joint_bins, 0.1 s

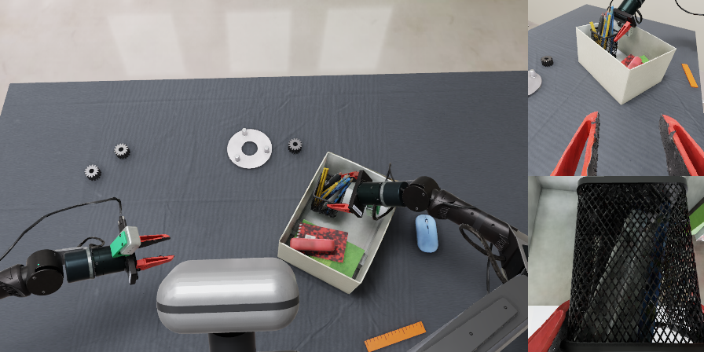R joints 23 116 -72 15 -32 142, 469 -248 153, 31 70 -65, -91 40 0, 75. L joints -28 100 -34 -14 16 23, 302 158 286, 25 -91 -34, -95 -30 11, 39. Camera 27 -46 1208, 43 -2 -90, -5 -100 0

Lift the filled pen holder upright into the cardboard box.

125 129 126 128 130 126 96 128 128 128 128 128 128 113
